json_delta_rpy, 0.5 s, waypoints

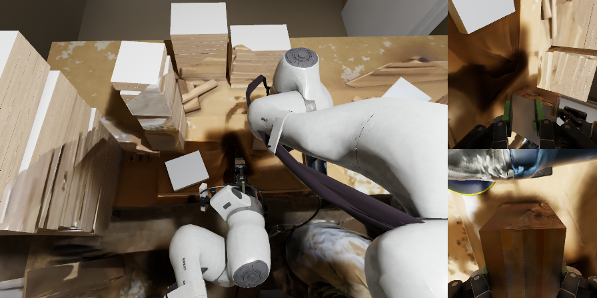R 585 -228 73, -1 -4 -100, -99 11 0, 77. L 458 -103 97, 83 -3 -56, 56 4 83, 33. Camera 217 -28 822, 38 -4 -92, -5 -100 2

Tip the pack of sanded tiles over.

{"right": {"position": {"x": 4.6, "y": 4.9, "z": 2.2}, "rotation": {"roll": 1.8, "pitch": -0.5, "yaw": -0.9}, "grip": 0.41}, "left": {"position": {"x": 4.8, "y": -2.8, "z": -0.2}, "rotation": {"roll": 0.3, "pitch": -0.4, "yaw": 0.3}}}
